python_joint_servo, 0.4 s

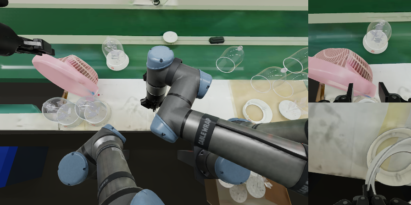R joints -28 -82 -122 -69 102 53, 253 -3 161, -21 5 -98, 13 -99 -7, 3. L joints -45 -53 -111 -86 69 42, 376 361 413, 48 -2 -88, -2 -100 1, 40. Camera 77 2 758, 33 -1 -94, 0 -100 1
right.servo_j([-0.495, -1.437, -2.127, -1.206, 1.780, 0.928])
right.gripper.move(0.003)
left.servo_j([-0.778, -0.931, -1.943, -1.492, 1.212, 0.741])
left.gripper.move(0.040)

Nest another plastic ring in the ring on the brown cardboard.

right.servo_j([-0.495, -1.431, -2.122, -1.217, 1.780, 0.927])
right.gripper.move(0.000)
